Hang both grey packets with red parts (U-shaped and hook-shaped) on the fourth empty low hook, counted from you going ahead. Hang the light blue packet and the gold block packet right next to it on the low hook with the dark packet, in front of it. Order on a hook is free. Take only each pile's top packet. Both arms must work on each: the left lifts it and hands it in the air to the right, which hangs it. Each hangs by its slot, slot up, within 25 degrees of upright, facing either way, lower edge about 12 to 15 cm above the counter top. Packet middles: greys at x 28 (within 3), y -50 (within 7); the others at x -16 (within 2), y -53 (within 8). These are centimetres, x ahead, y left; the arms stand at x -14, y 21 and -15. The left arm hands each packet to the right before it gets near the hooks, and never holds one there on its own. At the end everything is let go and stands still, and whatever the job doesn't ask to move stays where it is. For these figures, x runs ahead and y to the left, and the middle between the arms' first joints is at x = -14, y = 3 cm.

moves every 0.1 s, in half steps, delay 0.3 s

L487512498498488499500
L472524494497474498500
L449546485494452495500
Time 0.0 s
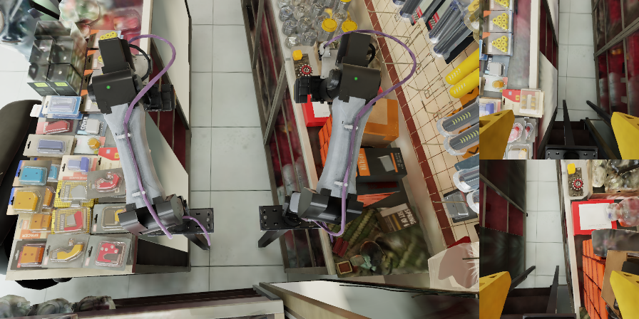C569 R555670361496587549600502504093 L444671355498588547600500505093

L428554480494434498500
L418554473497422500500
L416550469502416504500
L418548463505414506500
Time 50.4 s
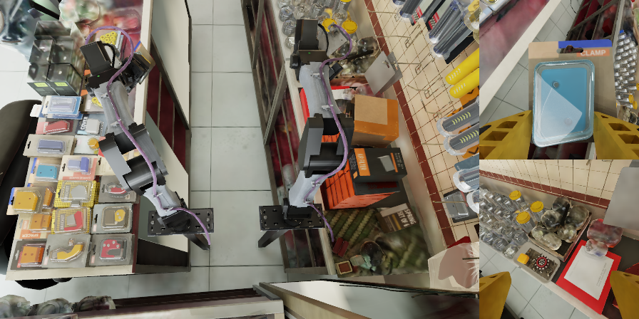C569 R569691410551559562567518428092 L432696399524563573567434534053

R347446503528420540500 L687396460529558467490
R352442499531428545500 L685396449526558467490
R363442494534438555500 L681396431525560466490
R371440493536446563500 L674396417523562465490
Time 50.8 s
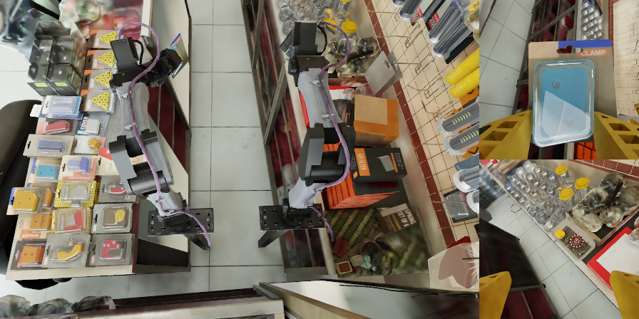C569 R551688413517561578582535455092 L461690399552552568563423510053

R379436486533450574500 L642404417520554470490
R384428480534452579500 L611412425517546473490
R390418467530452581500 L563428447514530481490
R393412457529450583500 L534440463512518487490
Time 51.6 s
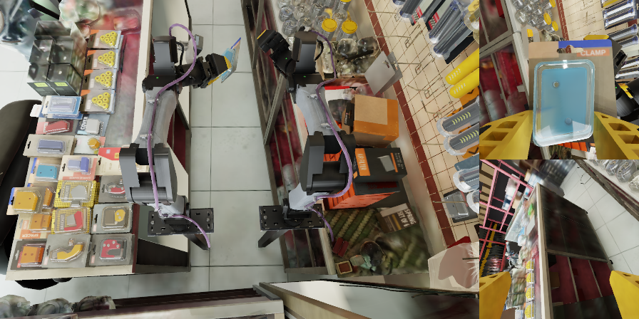C569 R525684411457536583555583492092 L494679386583534544545412483053

R420418375510424561500 L511456481511506495490
R425426362506420556500 L509472487508504496490
R437436365505426541500 L506488495
R449444376505434531500
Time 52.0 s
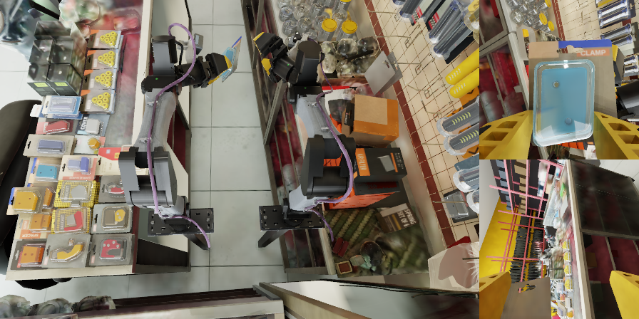C569 R515678402430515570524597502092 L495674384585530544542412479053

R465452405509452519500 L499504502
R476462428509466511500 L499506502
R484470444508476506500 L499506502
R488474452508480503500 L499506502
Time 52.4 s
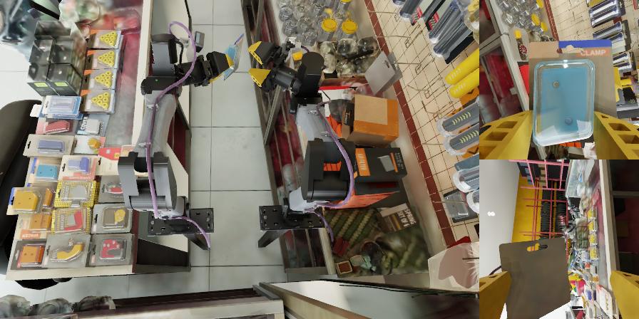C569 R509674390414502550504600504092 L496672383585528544541412477053

R489478457507484500500 L499504502
R491480459507486500500
R492484467507488500500
R494494478503492500500
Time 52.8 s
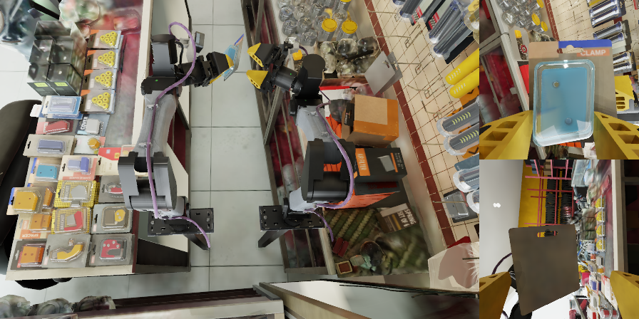C569 R508672387411499546502600505092 L496673383585528543541412477053

R496502492
R498504499
hold
hold
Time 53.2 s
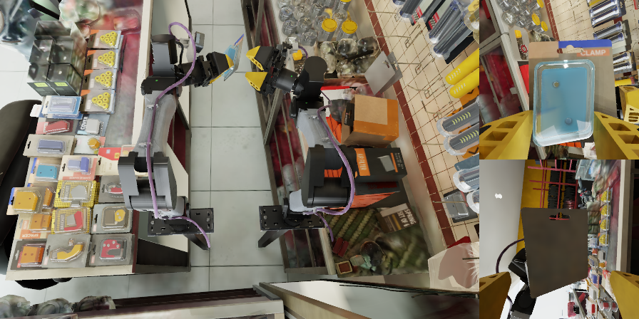C569 R507669383409497541501600509092 L496673383585528543541412477053

hold
hold
hold
hold
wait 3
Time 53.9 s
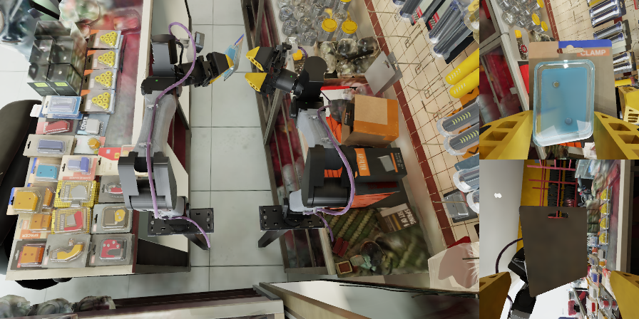C569 R507670383409498541501600508092 L496673383585528543541412477053

hold
hold
L516502492499504502490
L534502480499510502490
